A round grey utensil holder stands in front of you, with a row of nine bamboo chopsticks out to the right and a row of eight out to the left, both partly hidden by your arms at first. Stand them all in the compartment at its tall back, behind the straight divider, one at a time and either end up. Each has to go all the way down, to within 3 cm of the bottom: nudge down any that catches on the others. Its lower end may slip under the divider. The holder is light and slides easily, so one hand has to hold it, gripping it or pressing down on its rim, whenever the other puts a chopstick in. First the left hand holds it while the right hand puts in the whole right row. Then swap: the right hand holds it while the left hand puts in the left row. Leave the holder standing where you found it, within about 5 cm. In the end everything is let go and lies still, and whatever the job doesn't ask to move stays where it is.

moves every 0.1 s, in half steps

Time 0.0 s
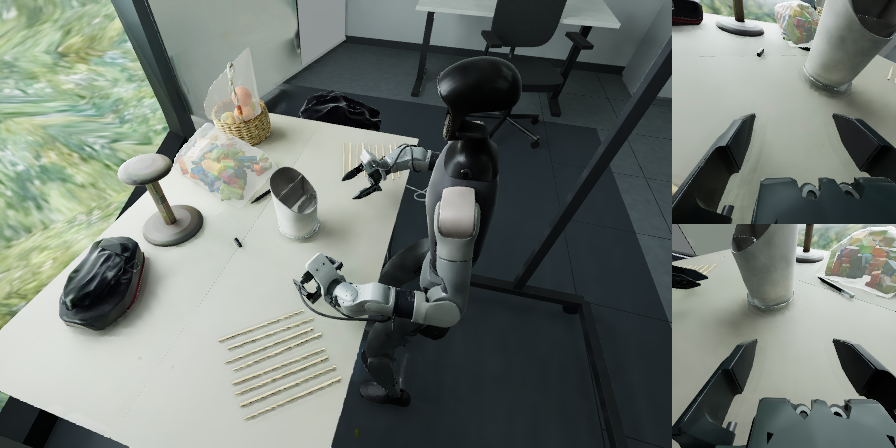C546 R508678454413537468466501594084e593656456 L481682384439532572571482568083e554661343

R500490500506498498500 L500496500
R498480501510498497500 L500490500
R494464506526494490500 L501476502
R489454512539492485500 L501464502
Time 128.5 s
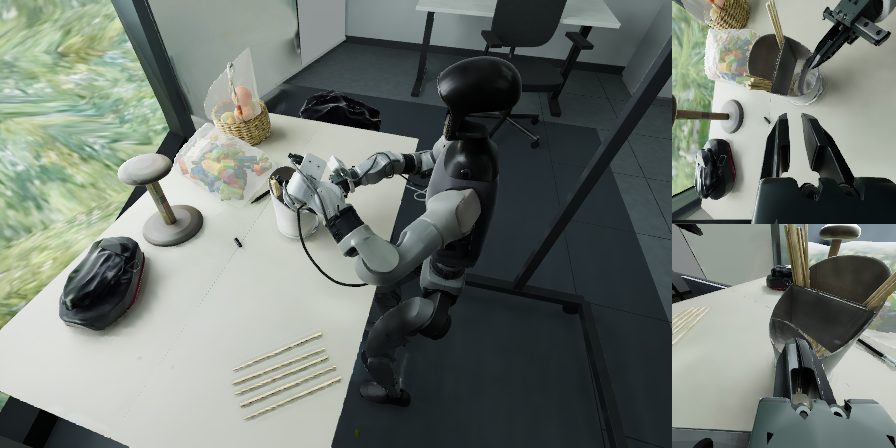C546 R482662425409524466465500594000e567656459 L477640399480574565586545475013e518619340

R503516503 L518562379441526525500
R503516503 L516568379440526522500
R503516503 L516570381439526520500
R503516503 L513574382440526515500
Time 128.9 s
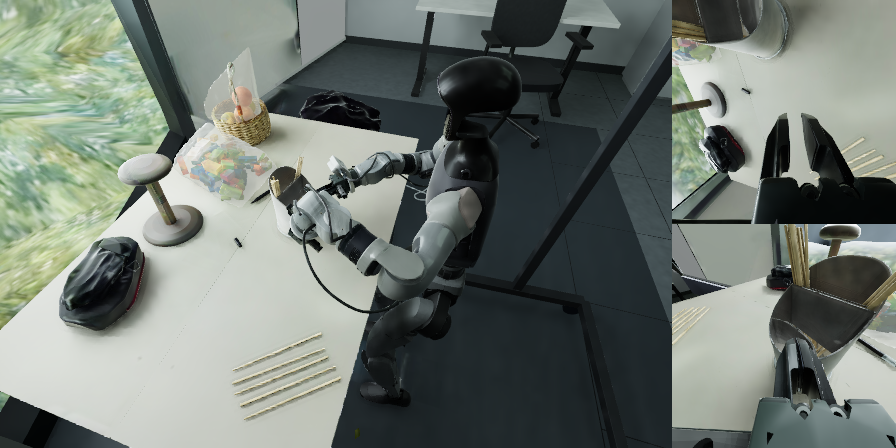C546 R482662425409524466465500594000e567656459 L480652378478590538574541446013e526616332

R503516503 L512578381440526511500
R503516503 L511582383443530506500
R503516503 L511586379444530501500
R503516503 L514590386450532495500
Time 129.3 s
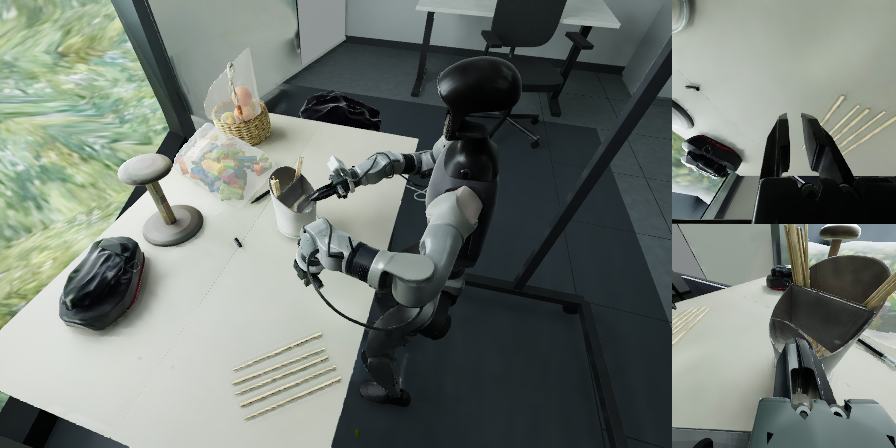C546 R482662425409524466465500594000e567656459 L483668359480597511559521422013e529616329

R503516503 L517590389453530492500
R503516503 L521578409463526489500
R503516503 L526566424471524488500
R503516503 L523544446482516491500
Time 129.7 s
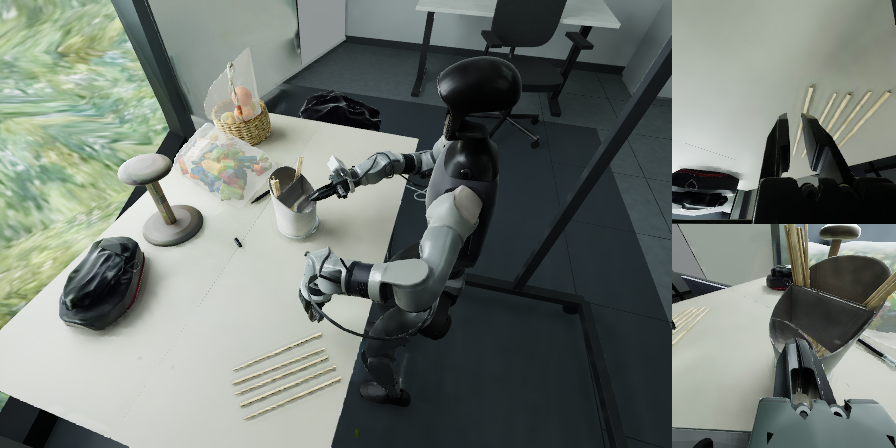C546 R482662425409524466465500594000e567656459 L487681346486599495544502410013e529619329

R503516503 L519532460487508494500
R503516503 L511516475492502496500
R503516503 L505508482
R503516503 L503504484
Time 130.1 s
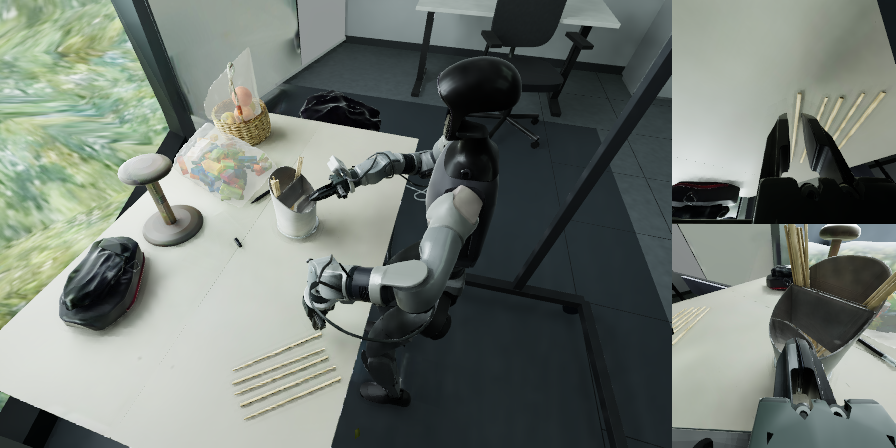C546 R482662425409524466465500594000e567656459 L489683344488599493540498408013e530619329

R503516503 L502502487
R503516503 L501502485
R503516503 L501502485
R503516503 L502500487
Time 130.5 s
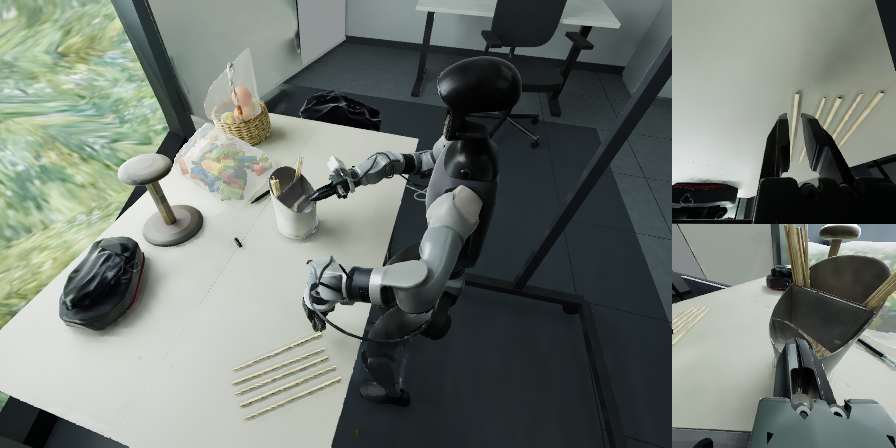C546 R482662425409524466465500594000e567656459 L489684343488599492541497409013e530619329

R503516503 L502500493
R503516503 L501500496
R503516503
R503516503
R503516503 L499492498
R503516503 L501486497500498500500
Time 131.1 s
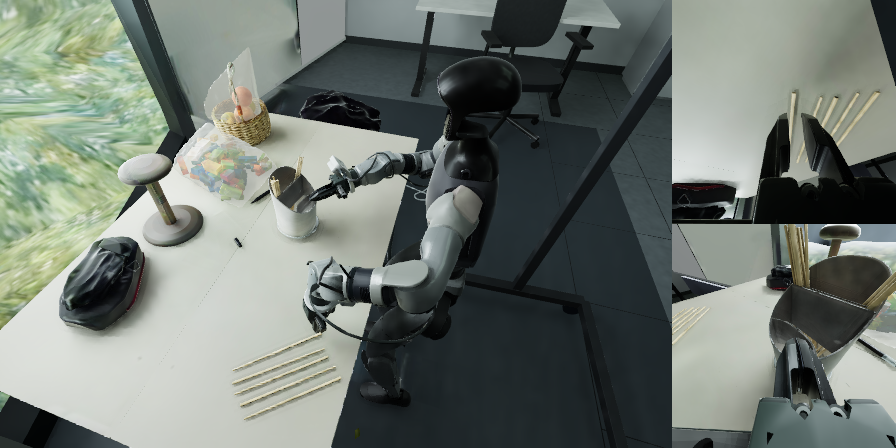C546 R482662425409524466465500594000e567656459 L489683342488599491541496409013e530619329

R503516503 L500494500
R503516503 L499506504
R503516503 L498508507
R503516503 L498504507
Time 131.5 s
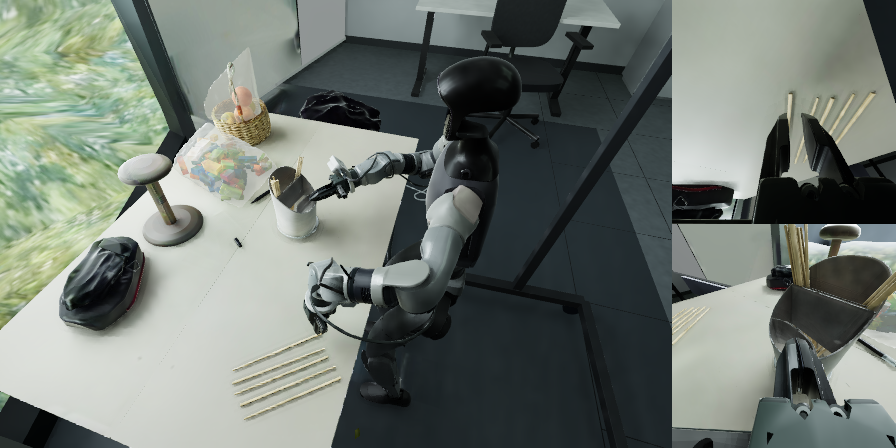C546 R482662425409524466465500594000e567656459 L490684342489599491542496409013e530619328

R503516503 L497502505
R503516503 L497500505
R503516503 L497500503
R503516503 L497500503
R503516503
R503516503
R503516503
R503516503 L496510501
R503516503 L494520502
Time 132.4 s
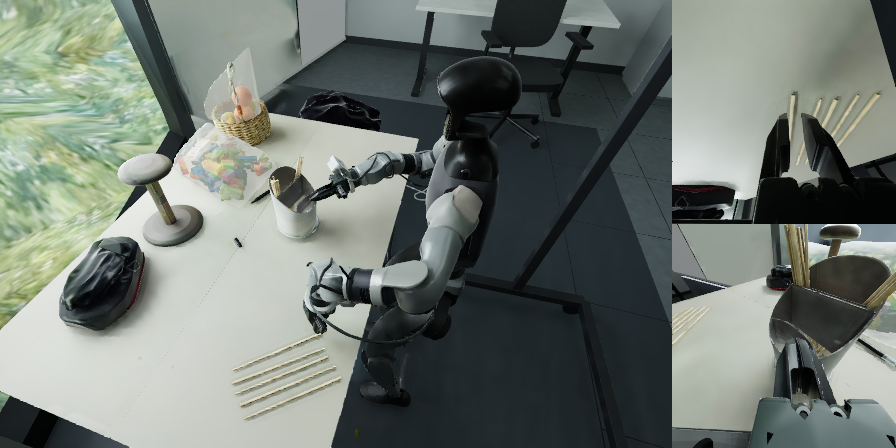C546 R482662425409524466465500594000e567656459 L489685343489599492541497409013e530620329

R503516503 L496528499
R503516503 L498530494
R503516503 L502526493
R503516503 L504522494
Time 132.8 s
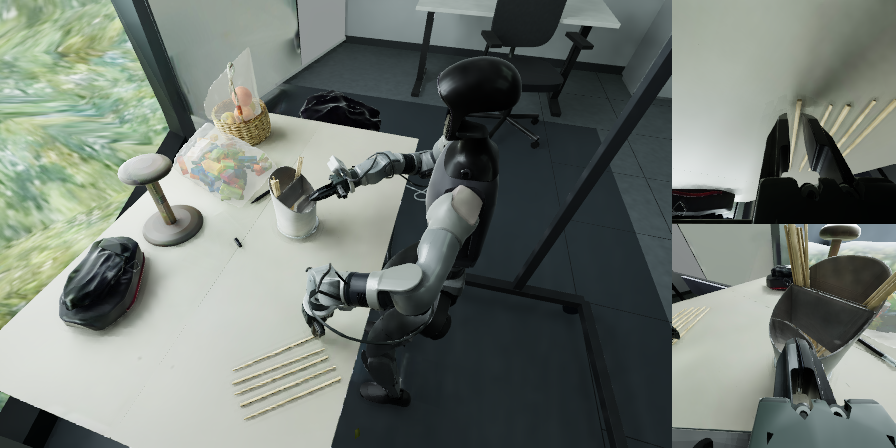C546 R482662425409524466465500594000e567656459 L488689343488599492541498409013e529622329

R503516503 L504514494497498499486
R503516503 L503508497498498501486
R503516503 L503504497
R503516503 L505504496
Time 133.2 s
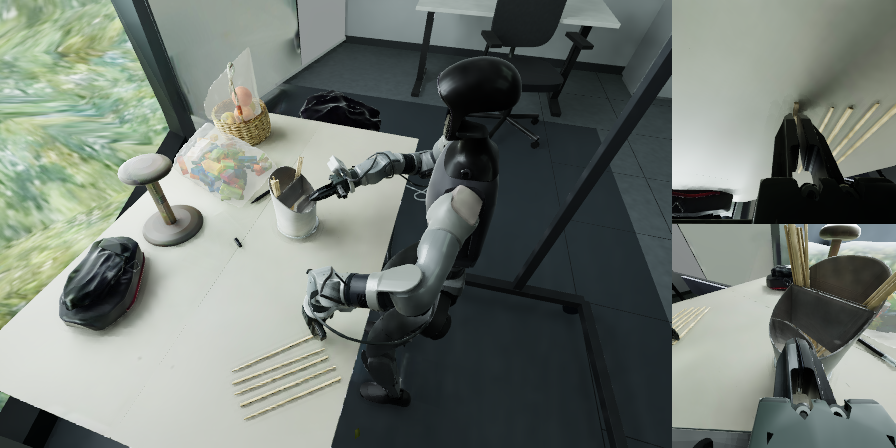C546 R482662425409524466465500594000e567656459 L488690343487599492542498410002e529623329

R503516503 L504504494
R503516503 L503492501501496497498
R503516503 L498480507504492499498
R503516503 L493454532513482500498
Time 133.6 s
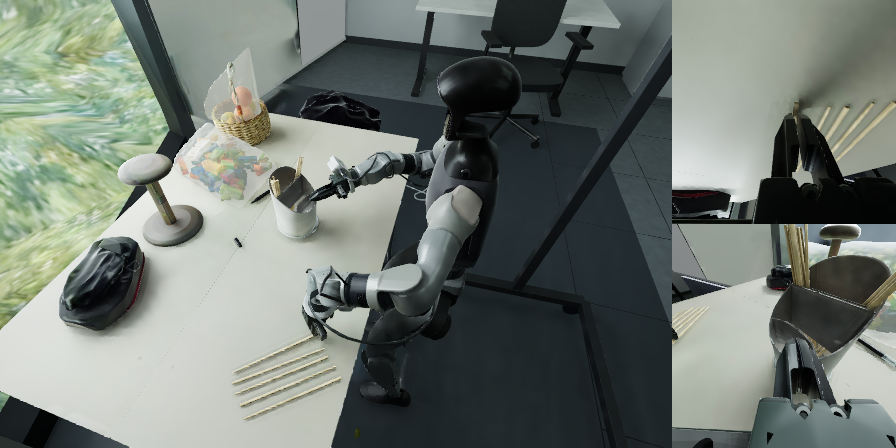C546 R482662425409524466465500594000e567656459 L488688343488599491545498411003e529622329

R503516503 L486432553522474503498
R503516503 L487410582535466504498
R503516503 L491396597543462503498
R503516503 L498388610551462500498
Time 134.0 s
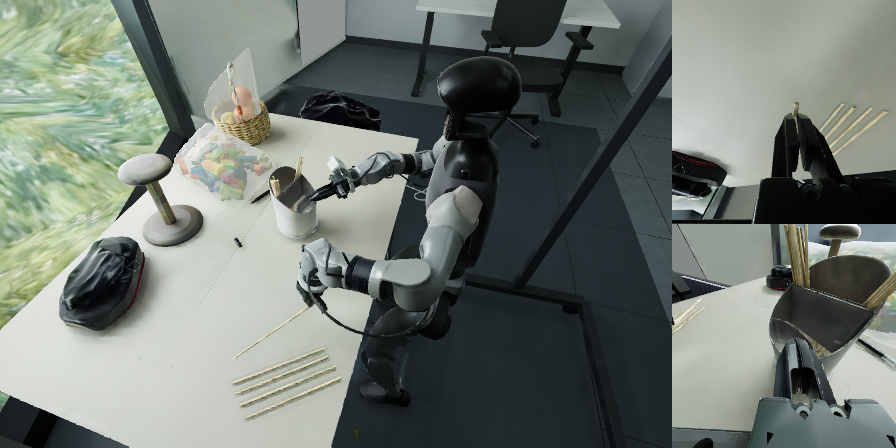C546 R482662425409524466465500594000e567656459 L485673355486599507562514423003e530618329

R503516503 L503386613554464497498
R503516503 L505386612557468494498
R503516503 L504386610559470494498
R503516503 L505386606560472491498
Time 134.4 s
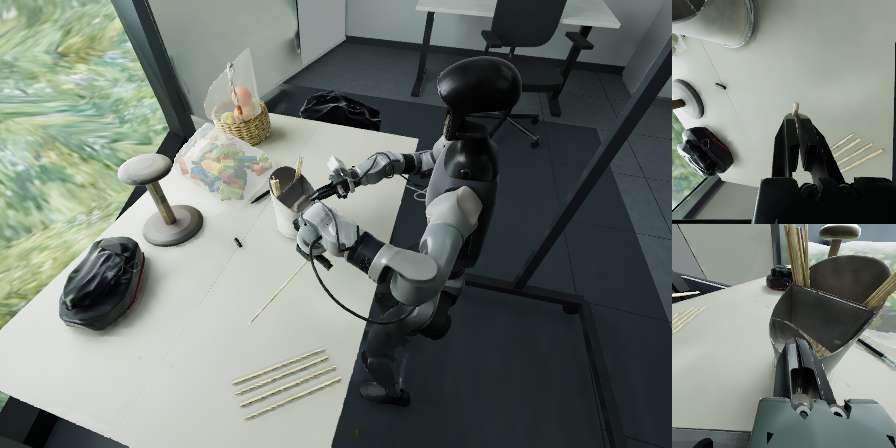C546 R482662425409524466465500594000e567656459 L485654374483592535577535446002e529614330

R503516503 L507386605563474488498
R503516503 L506388603564476484498
R503516503 L503388602565478481498
R503516503 L498388597565478479498
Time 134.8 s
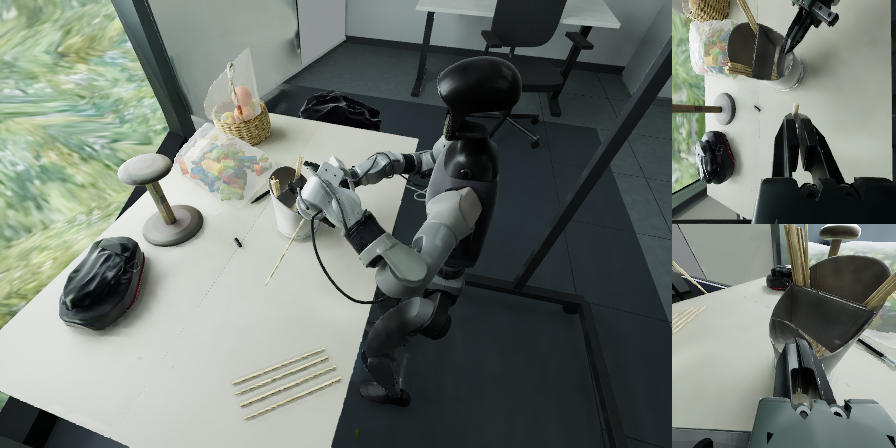C546 R482662425409524466465500594000e567656459 L485634392483574565587543474002e524615333

R503516503 L496388592563478475498
R503516503 L488388588565478473498
R503516503 L485390585564480471498
R503516503 L476390583563480467498
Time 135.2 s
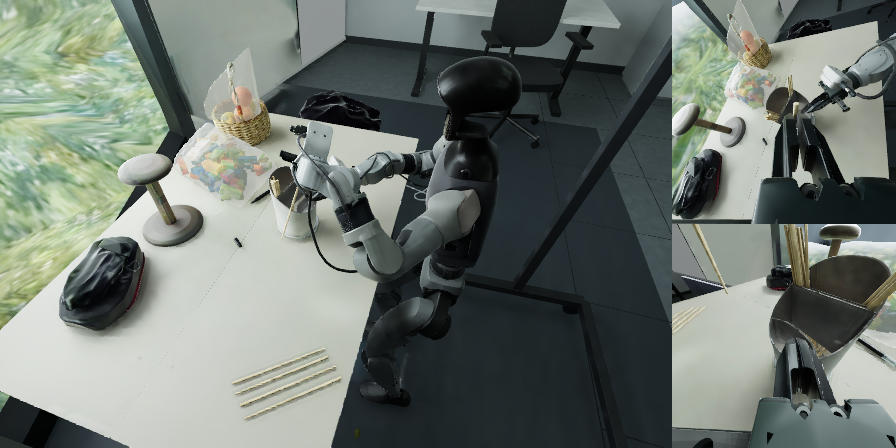C546 R482662425409524466465500594000e567656459 L482616409483547586594533501003e516616342

R503516503 L470392583561482468498
R503516503 L456404584555484468498
R503516503 L445414583549484469498
R503516503 L442440575537488478498
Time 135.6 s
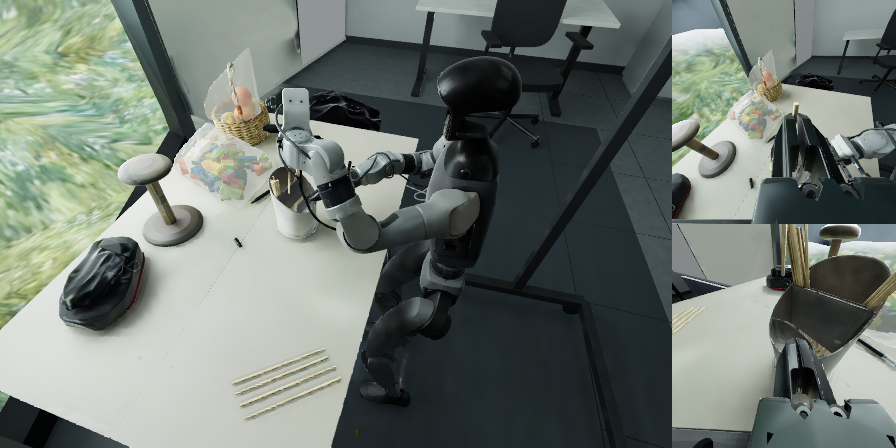C546 R482662425409524466465500594000e567656459 L474600425480521596598510518003e509615357

R503516503 L446462566526492483498
R503516503 L458476547515494495498
R503516503 L473488534506496500498
R503516503 L489490518
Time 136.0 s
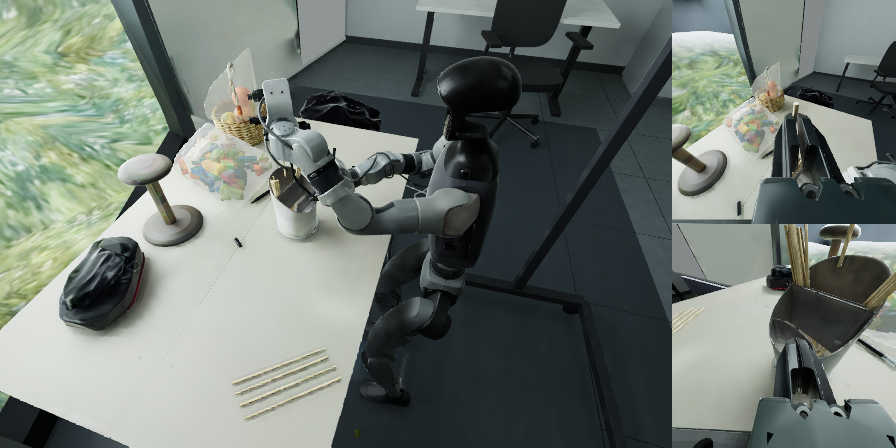C546 R482662425409524466465500594000e567656459 L466598432477514596597501523003e508614365

R503516503 L502488512
R503516503 L509486508502502506498
R503516503 L514484510502504506498
R503516503 L514484510502506506498
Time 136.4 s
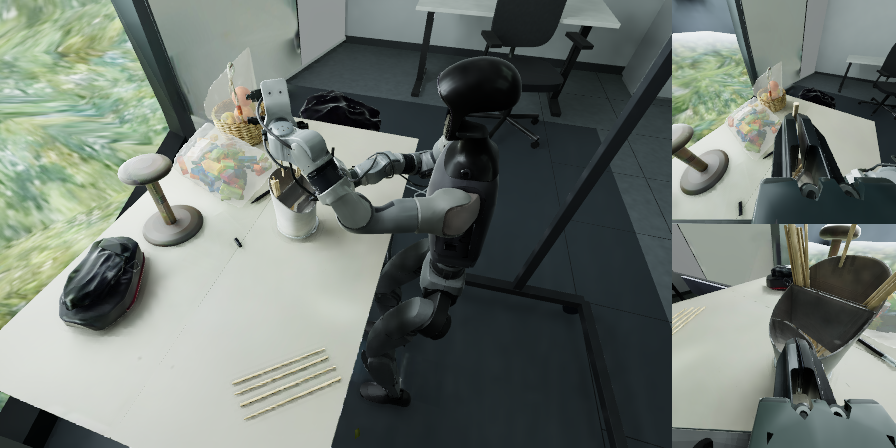C546 R482662425409524466465500594000e567656459 L466598432476514596597501524003e507613366

R503516503 L511486509501504504498
R503516503 L511488507
R503516503 L508492506
R503516503 L506494504
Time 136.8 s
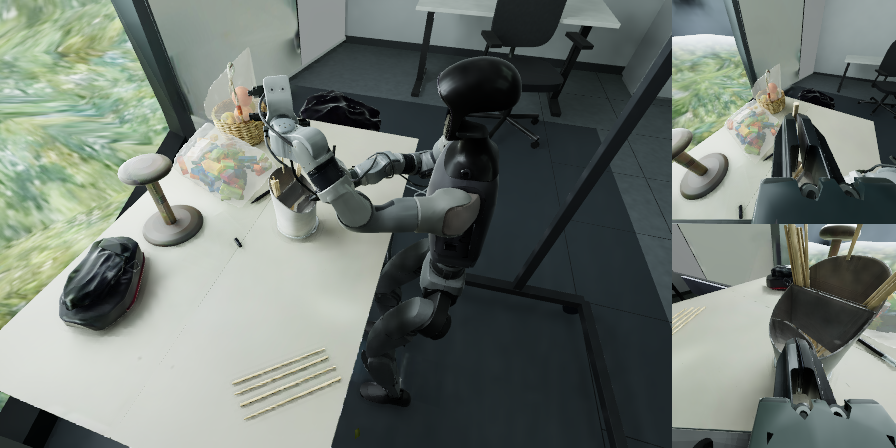C546 R482662425409524466465500594000e567656459 L467597433477513596597503523003e508613366

R503516503
R503516503
R503516503
R503516503
R503516503 L500518500
R503516503 L501536502498500501498
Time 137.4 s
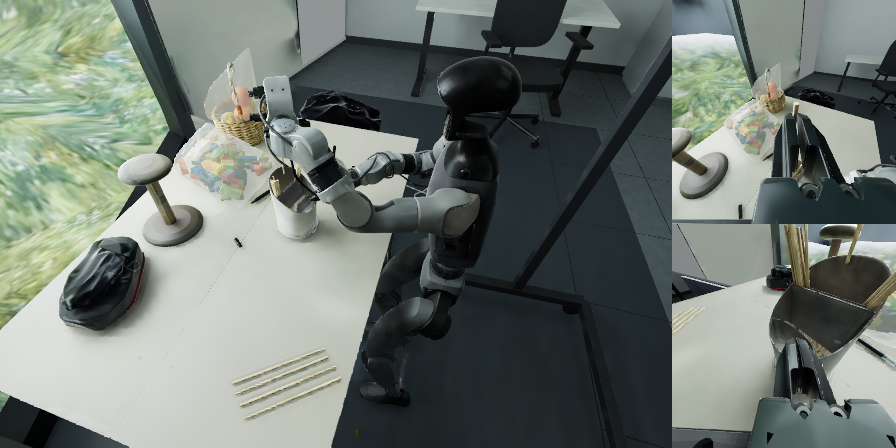C546 R482662425409524466465500594000e567656459 L467599433477515596597502523003e507614367

R503516503 L505570515492502502498
R503516503 L507590527487502506498
R503516503 L507610535481500506498
R503516503 L506616538478498509498
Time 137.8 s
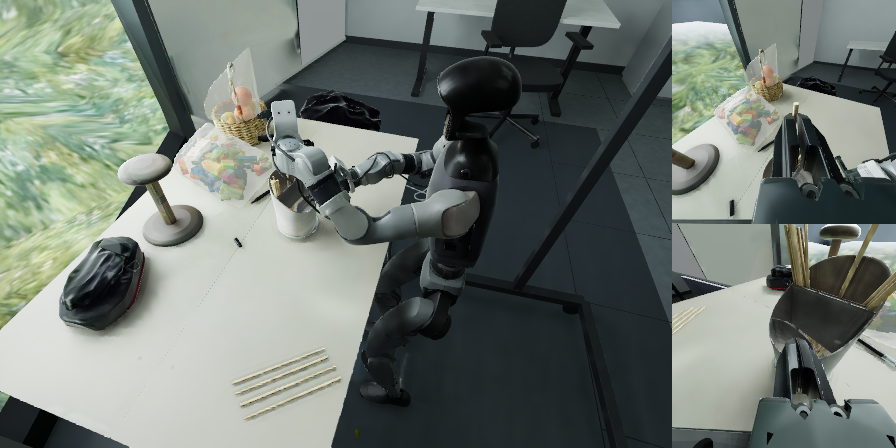C546 R482662425409524466465500594000e567656459 L468617438479523595598504521003e508623367

R503516503 L503606530482498508498
R503516503 L502594525485500507498
R503516503 L498566513492500507498
R503516503 L496544508497498505498
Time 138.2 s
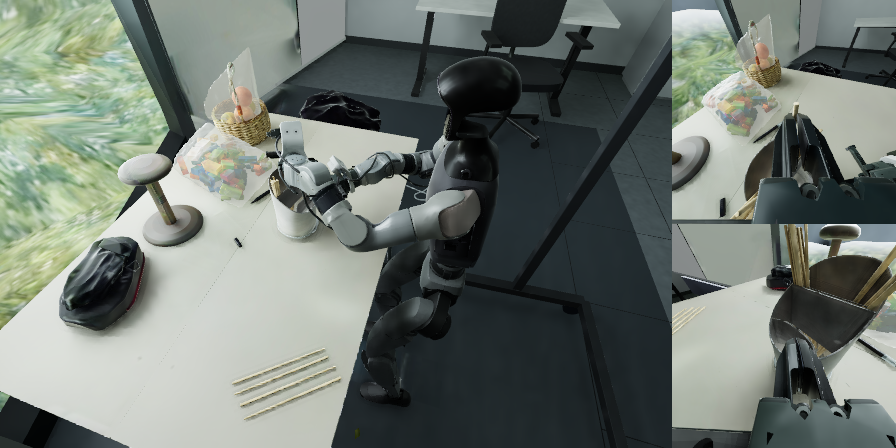C546 R482662425409524466465500594000e567656459 L469633443479530593598508520003e509630368

R503516503 L494522500499498504514
R503516503 L496508499501498502512
R503516503 L500496485497500505507
R503516503 L502492474492502509500
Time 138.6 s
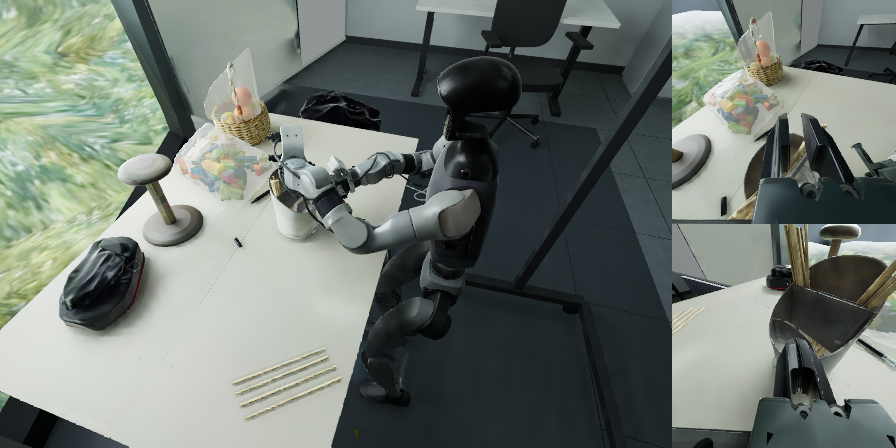C546 R482662425409524466465500594000e567656459 L469634442477530593597510521013e509631367

R503516503 L507488445480510517500
R503516503 L513490422471514522500
R503516503 L514500393460520532500
R503516503 L518512381451524537500
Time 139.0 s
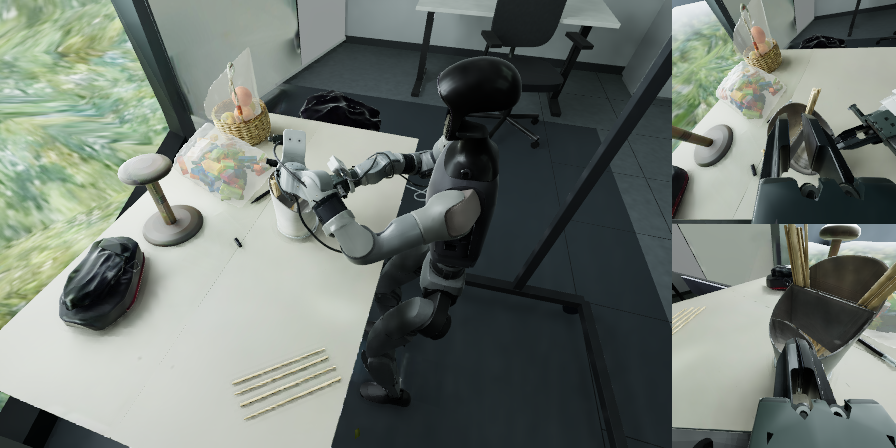C546 R482662425409524466465500594000e567656459 L470633426479545587596527509013e510626356

R503516503 L515526371446526541500
R503516503 L516540373443528537500
R503516503 L513550372440528534500
R503516503 L511554372440528534500
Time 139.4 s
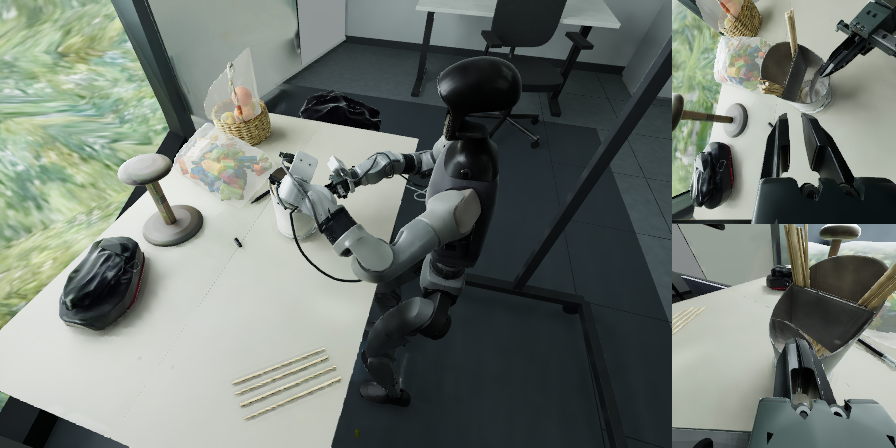C546 R482662425409524466465500594000e567656459 L472639402480568570587546481013e516621342

R503516503 L511562370438526530500
R503516503 L513564370440526528500
R503516503 L513568370440526523500
R503516503 L515570369439528520500
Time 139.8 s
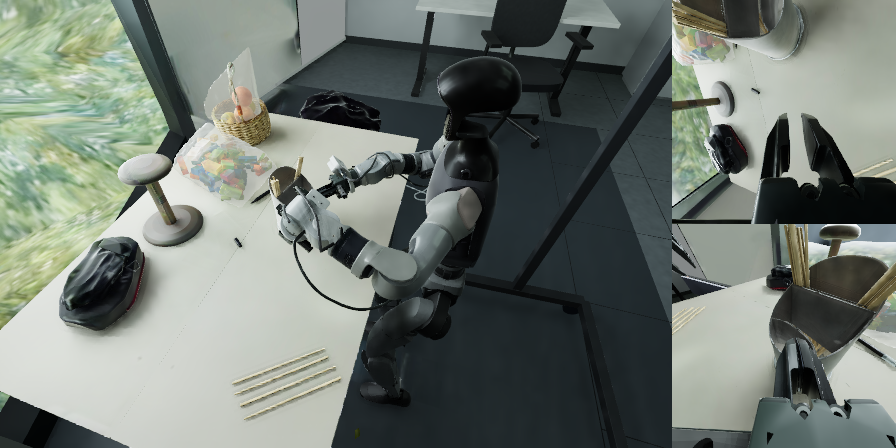C546 R482662425409524466465500594000e567656459 L475651379477586546574546451013e524618333

R503516503 L517574371440528515500
R503516503 L520576367439528511500
R503516503 L525580370443530506500
R503516503 L530582371444530501500
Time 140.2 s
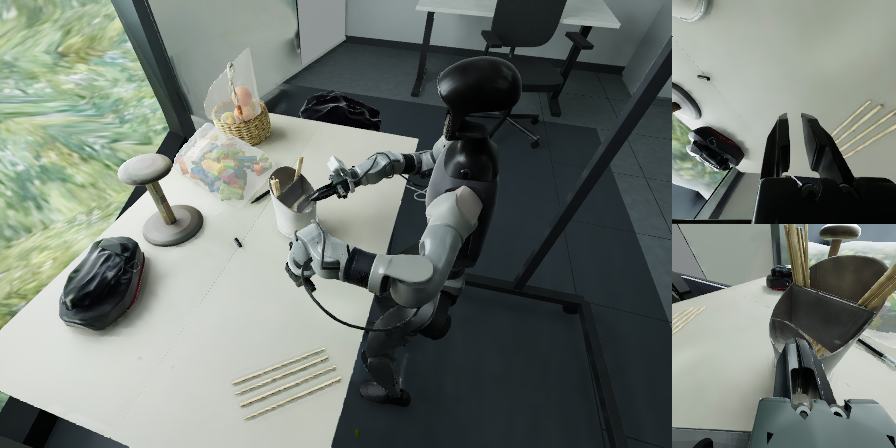C546 R482662425409524466465500594000e567656459 L479665357478596518560528425013e529616329

R503516503 L538584376448532494500
R503516503 L544582381453534490500
R503516503 L545572397462530487500
R503516503 L547562411470524486500
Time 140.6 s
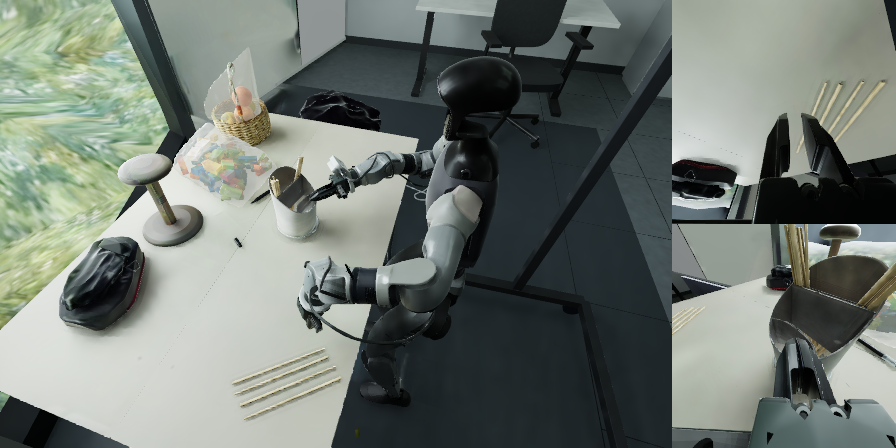C546 R482662425409524466465500594000e567656459 L486679341484599499543506410013e531617328

R503516503 L537542438480516490500
R503516503 L529528453485510492500
R503516503 L517512467491504497500
R503516503 L510504474493500498500
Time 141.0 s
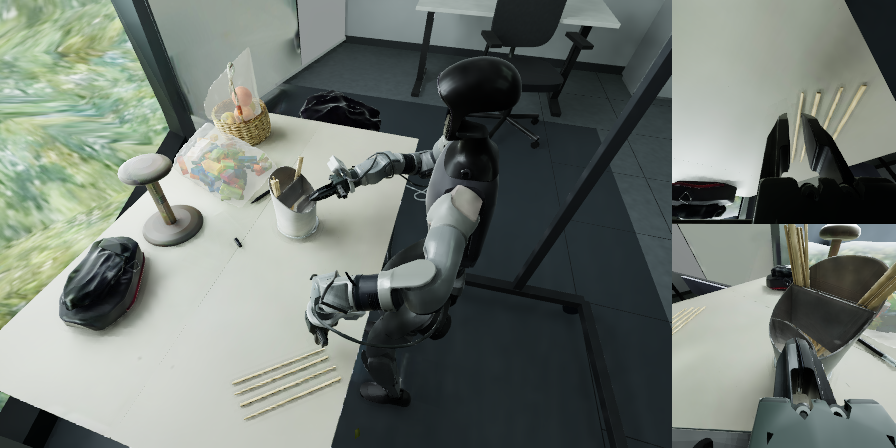C546 R482662425409524466465500594000e567656459 L490684336487599494537500407013e532617327

R503516503 L507502481493498498500
R503516503 L507502483495498497500
R503516503 L505502484
R503516503 L505502484
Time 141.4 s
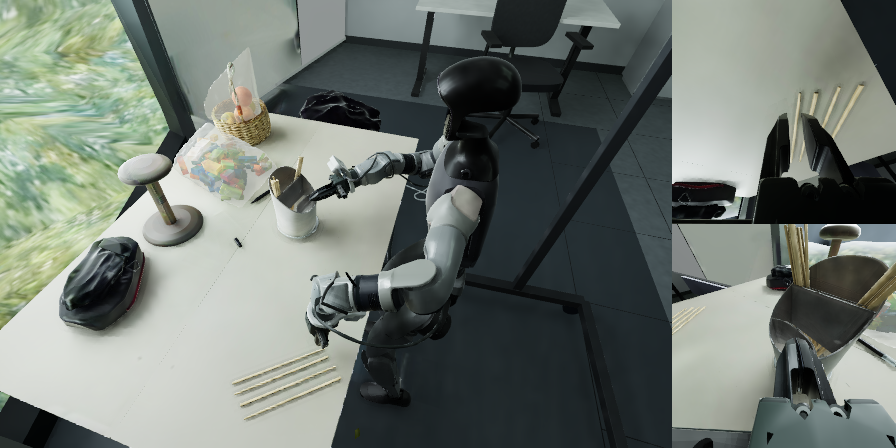C546 R482662425409524466465500594000e567656459 L490684335487599494536499407013e532617327

R503516503 L504500486
R503516503 L502500493
R503516503 L501498496
R503516503
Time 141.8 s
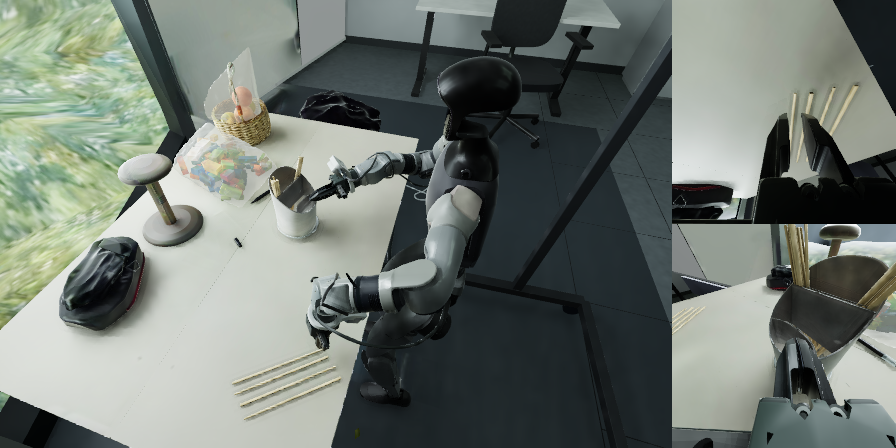C546 R482662425409524466465500594000e567656459 L491684334488599492537497407013e533617327

R503516503
R503516503
R503516503
R503516503 L499510498
R503516503 L499522498
R503516503 L499530498
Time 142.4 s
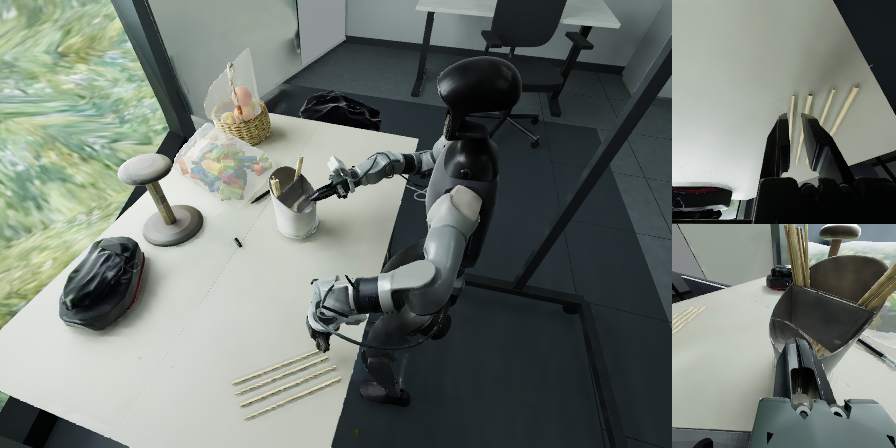C546 R482662425409524466465500594000e567656459 L491686333488599492537497407013e532618327

R503516503 L499532498
R503516503 L501528497
R503516503 L502522499
R503516503 L502514499500500500486
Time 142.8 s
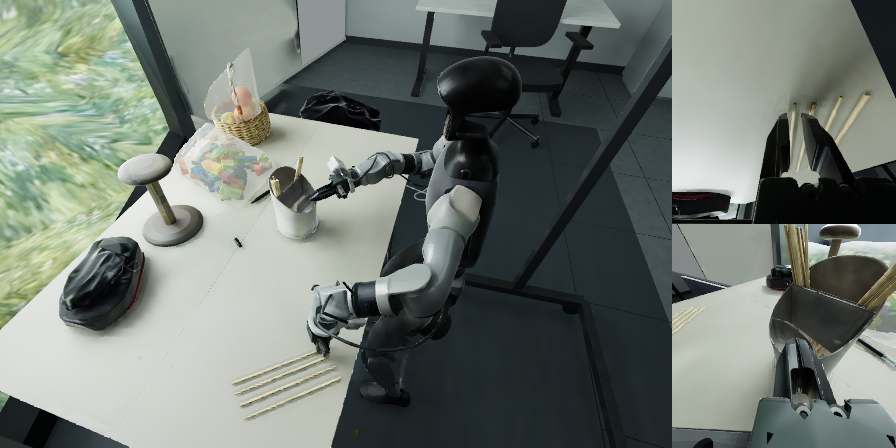C546 R482662425409524466465500594000e567656459 L491690333488599492537497407008e532620327

R503516503 L500508500500500500486
R503516503 L503506501
R503516503 L503506501
R503516503 L503504501
R503516503 L499494509502496499498
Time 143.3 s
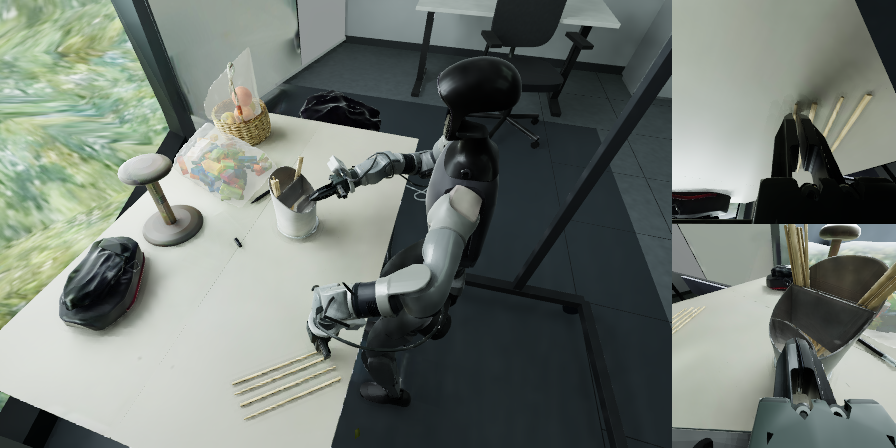C546 R482662425409524466465500594000e567656459 L491690333488599492537497407003e532620328

R503516503 L493482517504492501498
R503516503 L484456543513482500498
R501516504 L475436567520474502498
R503516503 L474414597532466502498
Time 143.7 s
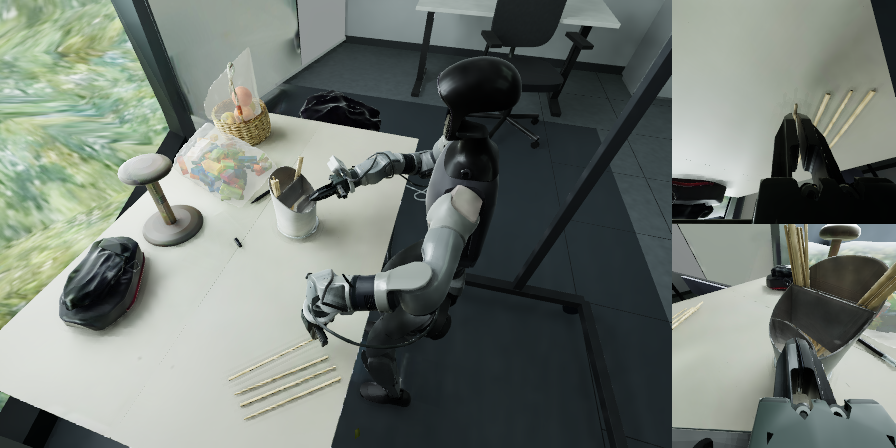C546 R482662425409524466465500594000e567656459 L488683340488599496548503412003e531619328

R503516503 L481404616540462502498
R503516503 L488396626549460501498
R503516503 L493396628554460497498
R503516503 L497392627557464494498
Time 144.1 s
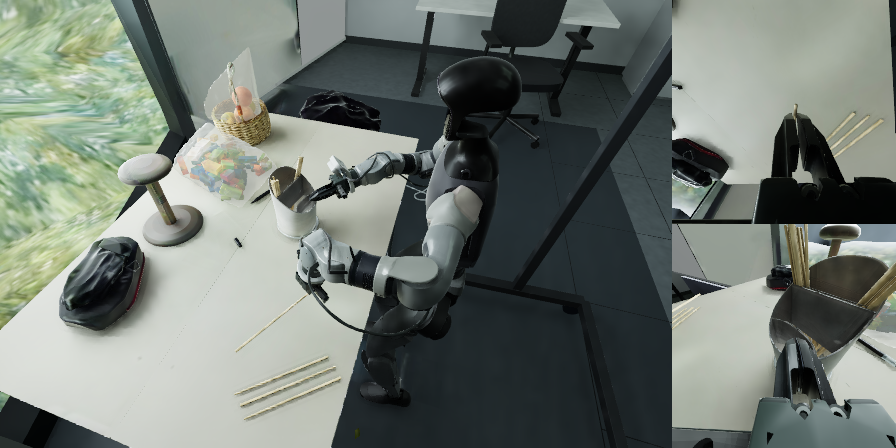C546 R482662425409524466465500594000e567656459 L485666360486597519567523430003e531616328

R503516503 L499390626561466493498
R503516503 L503390621564470490498
R503516503 L505388618565472487498
R503516503 L503386613566474483498
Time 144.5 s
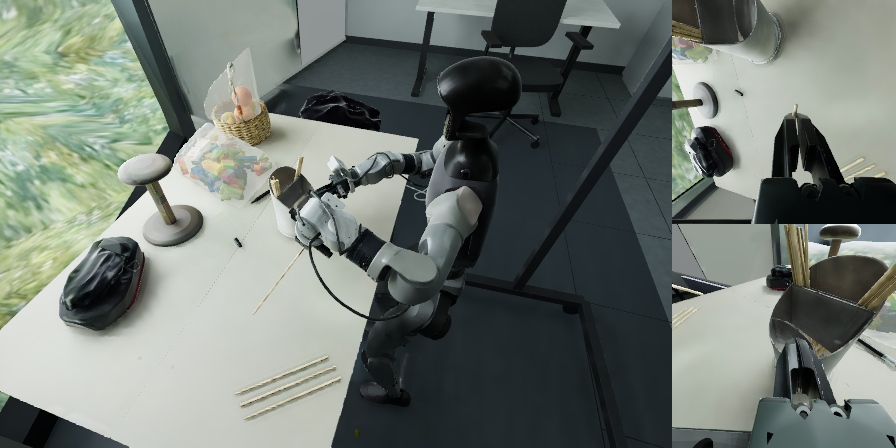C546 R482662425409524466465500594000e567656459 L484647380484585550581540457003e528615330

R503516503 L503384608565476481498
R503516503 L501382601566476477498
R503516503 L500380597566476477498
R503516503 L494380592567478472498
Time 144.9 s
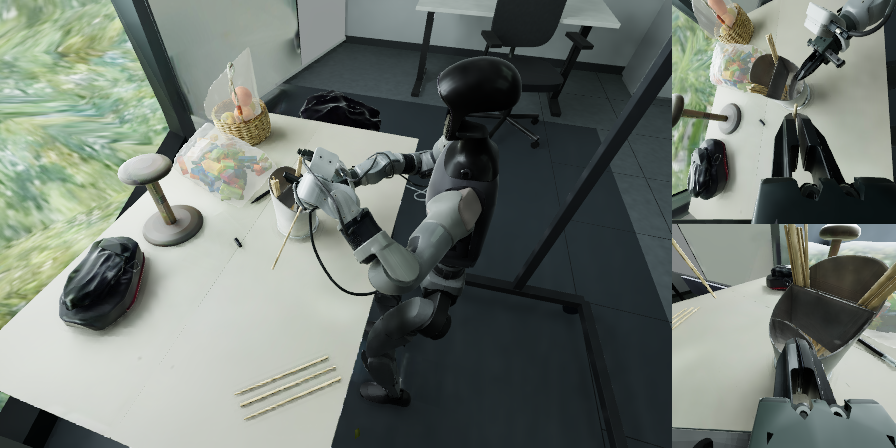C546 R482662425409524466465500594000e567656459 L484627398484562577591540486003e522616335

R503516503 L490380587566478470498
R503516503 L480380586564480469498
R503516503 L473380584561480468498
R503516503 L457394589555482468498
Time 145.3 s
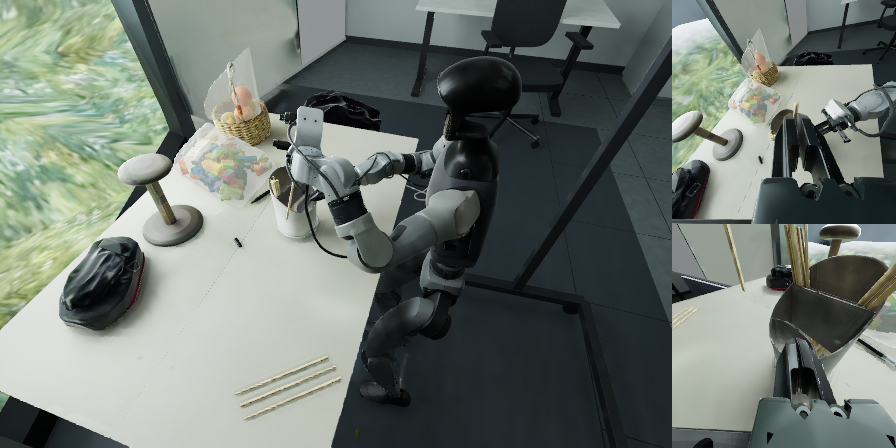C546 R482662425409524466465500594000e567656459 L479607415482533593597522510003e513616347

R503516503 L446410593549484469498
R503516503 L441438584536488476498
R503516503 L444460573526490483498
R503516503 L457476550513492496498
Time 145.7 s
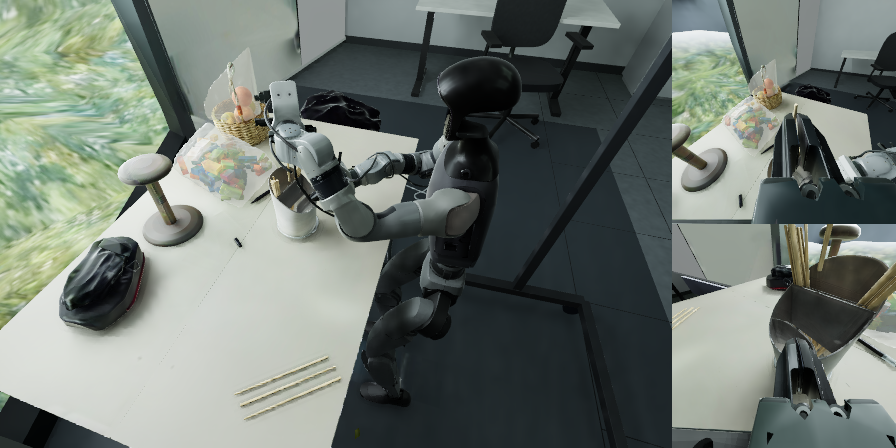C546 R482662425409524466465500594000e567656459 L470599430480516597598502520003e508614362

R503516503 L472486536506496500498
R503516503 L489486518504498505498
R503516503 L502486514504502505498
R503516503 L509482510502504508498
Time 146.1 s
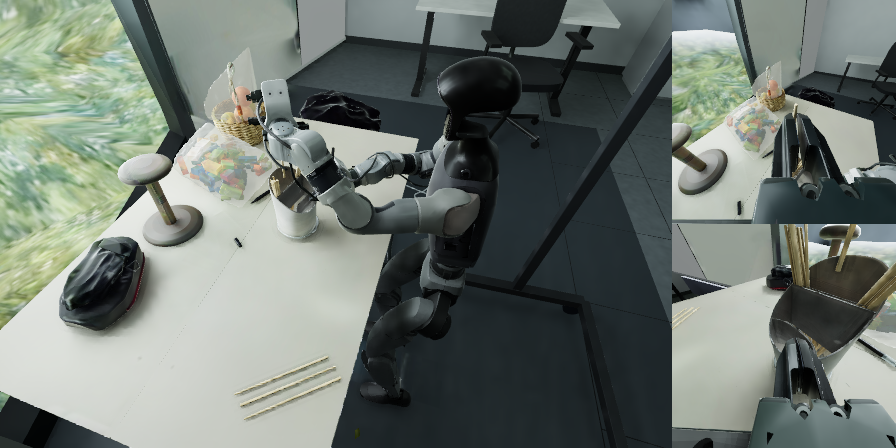C546 R482662425409524466465500594000e567656459 L466599432477515596597501523003e508613366

R503516503 L511482509502504506498
R503516503 L511484509502504506498
R503516503 L514484510502504506498
R503516503 L511486509502504506498
